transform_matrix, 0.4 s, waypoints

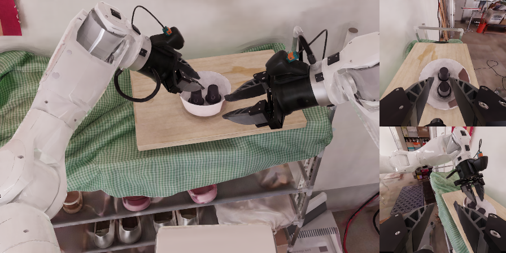R 443 -59 466, 17 86 -49, 98 -20 0, 45. L 598 10 387, 18 -73 -66, -97 -24 0, 40. Camera -159 28 1083, 67 0 -74, -1 -100 -1
right matrix: 0.092 0.980 0.174 0.443 0.478 -0.197 0.856 -0.059 0.874 0.004 -0.486 0.466; gripper: 0.045
left matrix: 0.158 -0.970 0.184 0.598 -0.644 -0.243 -0.726 0.010 0.749 -0.004 -0.663 0.387; gripper: 0.040

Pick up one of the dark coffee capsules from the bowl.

right matrix: 0.092 0.981 0.173 0.443 0.479 -0.196 0.856 -0.059 0.873 0.004 -0.488 0.466; gripper: 0.044
left matrix: 0.157 -0.970 0.184 0.603 -0.645 -0.242 -0.725 -0.023 0.747 -0.005 -0.664 0.354; gripper: 0.039
